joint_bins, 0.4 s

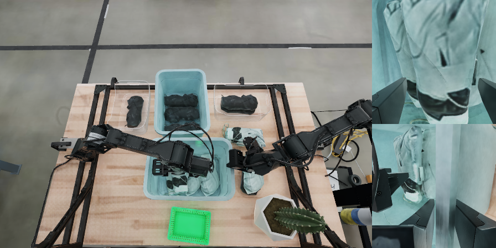R joints 25 70 51 -32 17 109, -88 -149 174, 3 68 -73, -2 -73 -68, 16. L joints -12 128 116 -79 0 -103, -94 46 108, 1 2 -100, 0 -100 -2, 65. Camera -260 7 934, 41 1 -91, 0 -100 -1

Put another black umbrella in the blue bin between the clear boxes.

128 128 128 128 128 128 0 132 120 131 120 129 131 203
